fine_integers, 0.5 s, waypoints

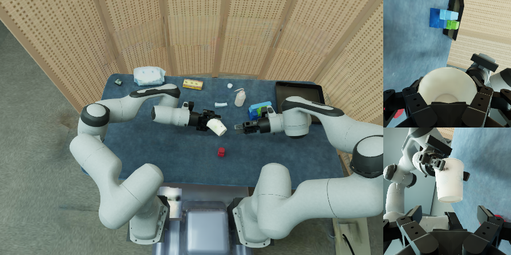R 361 -171 179, -7 96 -26, 21 -24 -95, 85. L 413 -77 155, 2 -96 -26, 22 -25 94, 67. Camera -161 37 1158, 47 1 -88, 3 -100 0
36051,-17127,17889,-18191,-2502,-828,8492,41325,-7730,15508,18252,2130,-1340,6709

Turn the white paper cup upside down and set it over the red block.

35306,-10722,15944,-18148,-2881,-1108,8490,41255,-7739,15481,18251,2167,-1385,6700
